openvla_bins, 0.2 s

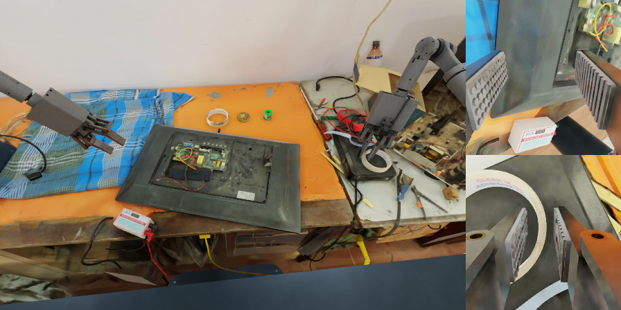R 438 -2 729, -18 85 49, -91 -34 24, 20. L -348 -29 654, 59 49 64, 81 -40 -44, 51. Base. Head -6 53. Camera 634, 1 -60 -80

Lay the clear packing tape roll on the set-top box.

129 127 124 127 128 127 68 128 128 128 128 128 128 169 128 128 128 128 128
